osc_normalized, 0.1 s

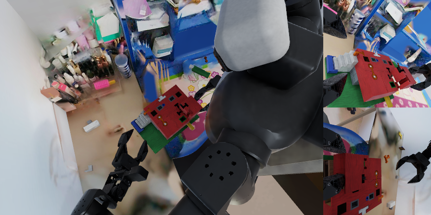R 133 -58 125, 30 81 -50, 94 -35 0, 41. L 287 191 148, 19 -91 -38, -78 10 -62, 73. Camera 111 304 1000, 17 -30 -94, -86 -51 0

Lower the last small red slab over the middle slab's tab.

[-0.001, 0.000, -0.009, 0.000, 0.000, 0.000, 1.00, 0.000, 0.000, 0.000, 0.000, 0.000, 0.000, -0.57]
